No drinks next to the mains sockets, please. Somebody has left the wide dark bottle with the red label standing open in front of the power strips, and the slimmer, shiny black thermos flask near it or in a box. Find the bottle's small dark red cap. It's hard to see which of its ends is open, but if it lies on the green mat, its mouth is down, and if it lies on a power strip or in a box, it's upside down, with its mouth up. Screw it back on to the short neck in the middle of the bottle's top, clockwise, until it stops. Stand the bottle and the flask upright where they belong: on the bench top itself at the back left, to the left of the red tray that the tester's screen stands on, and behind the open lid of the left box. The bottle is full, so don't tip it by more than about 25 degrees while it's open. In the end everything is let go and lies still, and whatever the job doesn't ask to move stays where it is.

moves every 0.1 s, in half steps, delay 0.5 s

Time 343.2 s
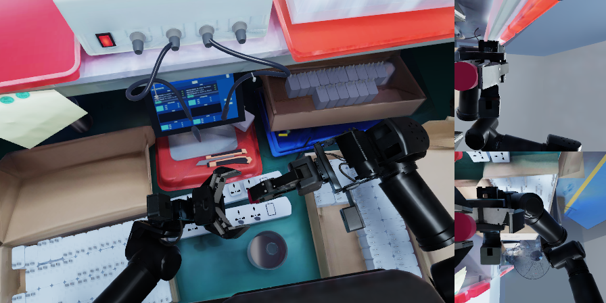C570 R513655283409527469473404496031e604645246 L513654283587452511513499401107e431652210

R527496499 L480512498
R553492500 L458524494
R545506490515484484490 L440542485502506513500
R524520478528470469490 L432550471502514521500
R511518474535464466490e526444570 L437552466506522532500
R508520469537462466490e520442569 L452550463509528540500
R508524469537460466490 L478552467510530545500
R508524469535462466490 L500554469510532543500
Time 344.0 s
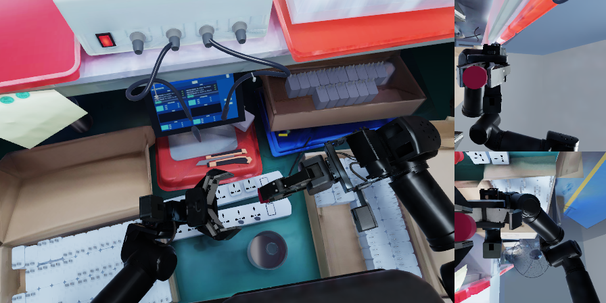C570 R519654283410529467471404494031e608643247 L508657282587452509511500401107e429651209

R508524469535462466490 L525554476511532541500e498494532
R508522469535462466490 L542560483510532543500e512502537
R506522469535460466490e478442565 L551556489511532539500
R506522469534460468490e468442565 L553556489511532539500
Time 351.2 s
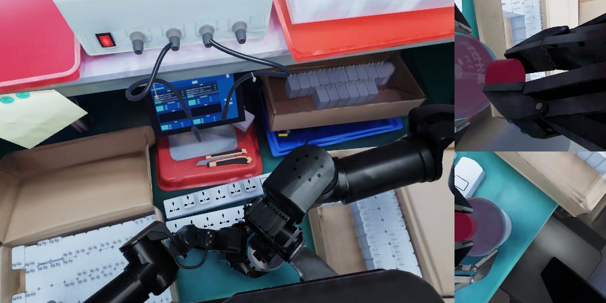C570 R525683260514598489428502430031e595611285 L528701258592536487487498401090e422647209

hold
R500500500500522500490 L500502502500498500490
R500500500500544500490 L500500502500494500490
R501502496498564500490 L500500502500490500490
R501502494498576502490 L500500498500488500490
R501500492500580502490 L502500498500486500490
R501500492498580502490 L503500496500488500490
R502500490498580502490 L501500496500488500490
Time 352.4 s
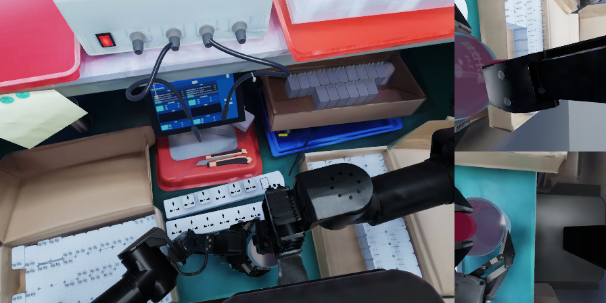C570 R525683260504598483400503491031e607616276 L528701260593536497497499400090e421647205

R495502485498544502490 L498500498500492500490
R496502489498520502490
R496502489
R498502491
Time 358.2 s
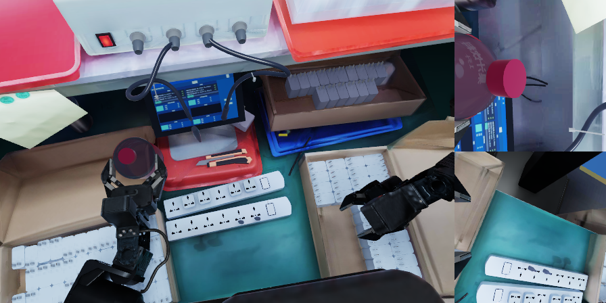C570 R565665271463590479453501588055e647581235 L447660310484510598599502516090e431645175

L460486608506484503490
L458494606506484501490e500496620
L456500604506484501490e496486619
L451524591498492500490
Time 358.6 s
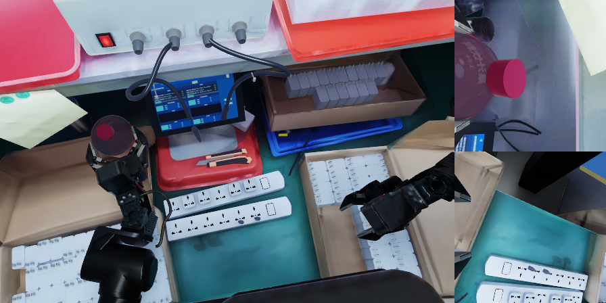C570 R565665271463590479453501588055e647581235 L433662325459506591591499542090e441654190

L449546576493500495490
L440564560491502494490
L438568551491502494490e481470568
L446576549483502491490e481466570
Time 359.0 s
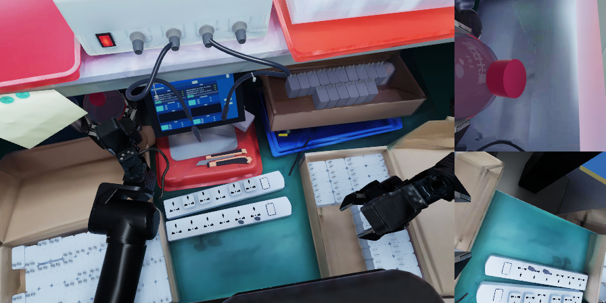C570 R565665271463590479453501588055e647581235 L425663345448504586586499552090e444655212

L458578551477504490490
L473564546477504490490
L483552538480504488490
L486534530485504491490
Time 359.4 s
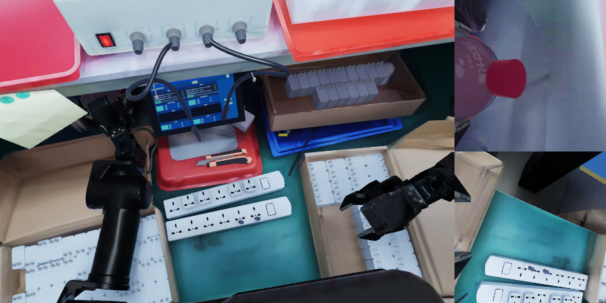C570 R565665271463590479453501588055e647581235 L415676359450511586586498551090e443651228

L488520522489502494490
L491504515
L494494509
L495492505
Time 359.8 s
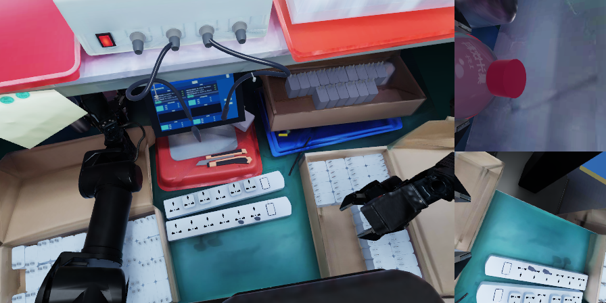C570 R565665271463590479453501588055e647581235 L409694367455529584588499548090e442645242

L495492503
L495490505
L495490505
L495492503
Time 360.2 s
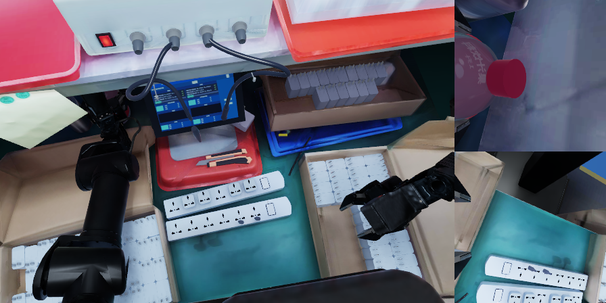C570 R565665271463590479453501588055e647581235 L408699370458537583589499546090e443640249

L498496502
hold
hold
hold
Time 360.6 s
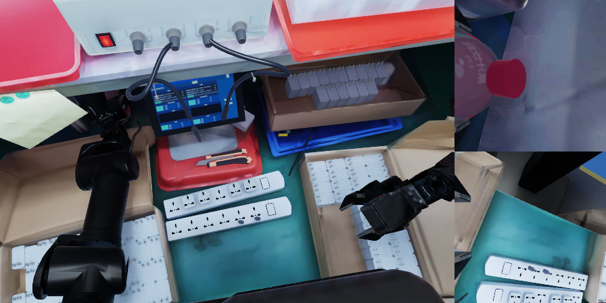C570 R565665271463590479453501588055e647581235 L408699370458537583589499546090e443640249

L498508500
L498516500
L502518500
L504514501
L504510503
L504508501
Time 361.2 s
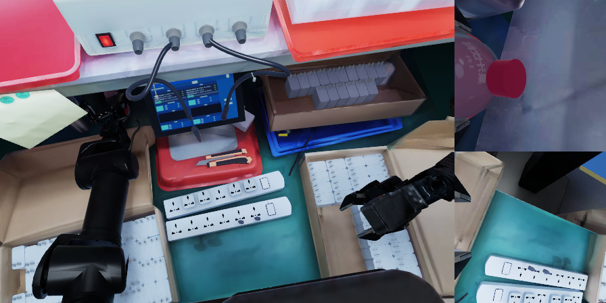C570 R565665271463590479453501588055e647581235 L407698371457536583589499546090e443639250

L504502503
hold
hold
L504500501
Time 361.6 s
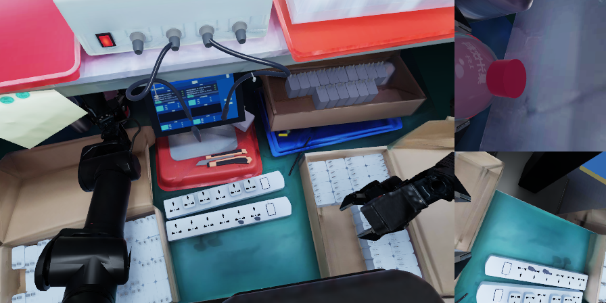C570 R565665271463590479453501588055e647581235 L407701371457536583589499547090e444637253

L504500501
hold
L502504498
L502504498
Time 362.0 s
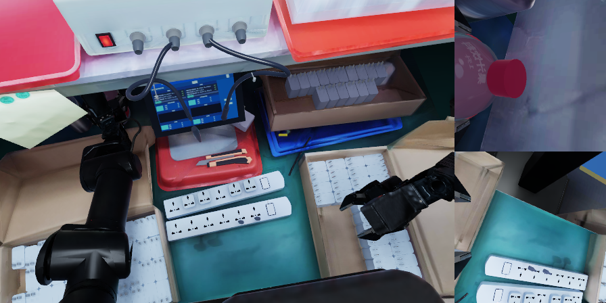C570 R565665271463590479453501588055e647581235 L407702371457537582588499547090e445635255

hold
hold
L500500500500500500517
L500500500500500500517
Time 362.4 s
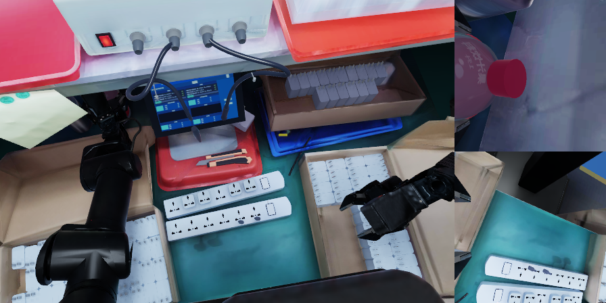C570 R565665271463590479453501588055e647581235 L407701371457536583589499546090e445635255

L500500500500500500515
L500502500500500500505
hold
hold
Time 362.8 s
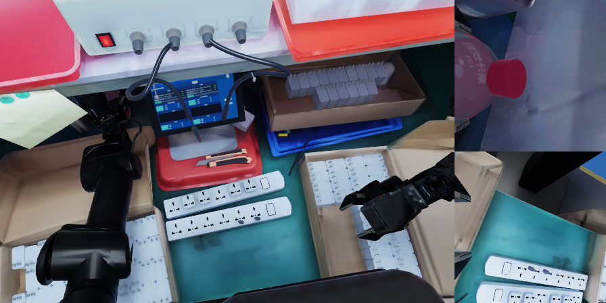C570 R565665271463590479453501588055e647581235 L407702371457536583589499546090e445635255

hold
hold
hold
L511490476502500500500
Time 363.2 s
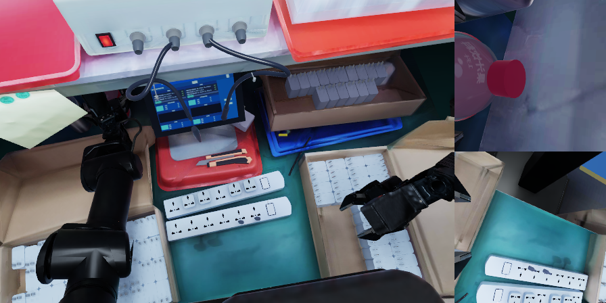C570 R565665271463590479453501588055e647581235 L407701371457536583589499546106e446635255

L523476453504500503500
L542466414505502505500e459586348
L557464392508502503500
L558464387508512503500
L554470386504518503500
L542470384504520503500
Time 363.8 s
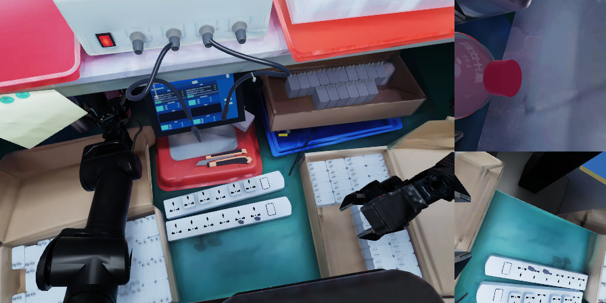C570 R565665271463590479453501588055e647581235 L408699370456535583588499547106e444639249

L540470383506520503500
L531478396504518503500
L528484414502514500500
L520488439502510500500e490486435
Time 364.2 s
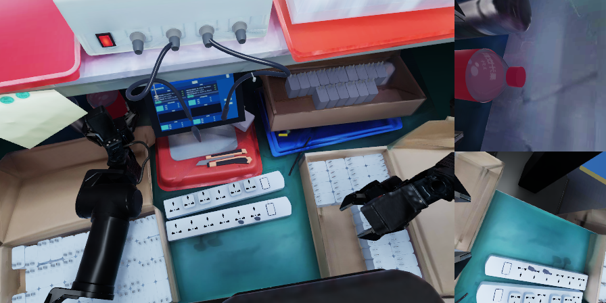C570 R565665271463590479453501588055e647581235 L417690350459529586590499543106e436651220

L515492454500508500500e497490453
L507498475
L502502490
hold
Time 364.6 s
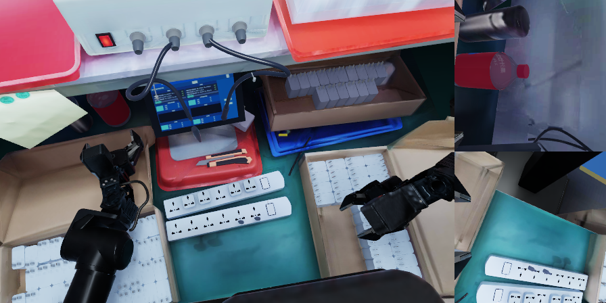C570 R565665271463590479453501588055e647581235 L425683330470525592595499531106e428650197

hold
hold
hold
hold
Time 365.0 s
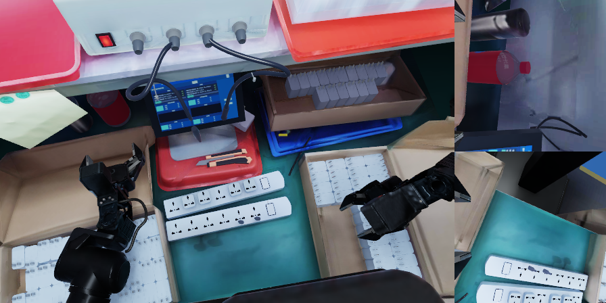C570 R565665271463590479453501588055e647581235 L427681322474524593596499527106e426648189

hold
hold
hold
hold
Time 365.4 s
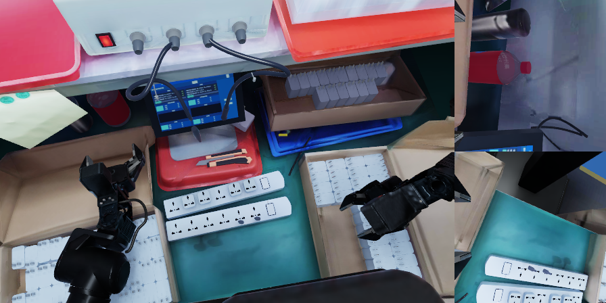C570 R565665271463590479453501588055e647581235 L427681322474525593596499527106e426648188

hold
hold
hold
hold
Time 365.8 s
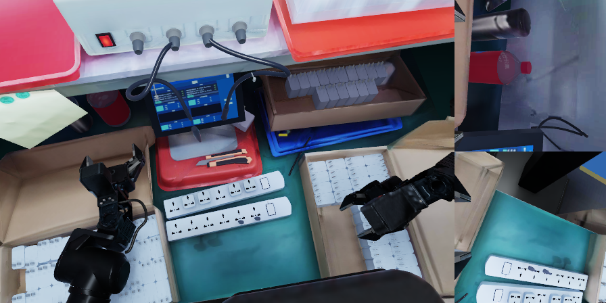C570 R565665271463590479453501588055e647581235 L427681322474525593596499527106e426648188

done
